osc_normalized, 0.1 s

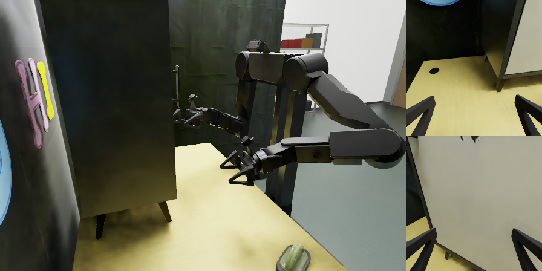R 424 -62 344, 89 46 0, 46 -89 0, 98. L 349 282 253, 96 -14 -26, -15 -99 0, 99. Camera 676 933 651, -32 -88 -34, -94 35 0

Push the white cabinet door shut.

[0.000, -0.004, 0.003, 0.000, 0.000, 0.000, -0.99, 0.000, 0.000, 0.000, 0.000, 0.000, 0.000, -1.00]
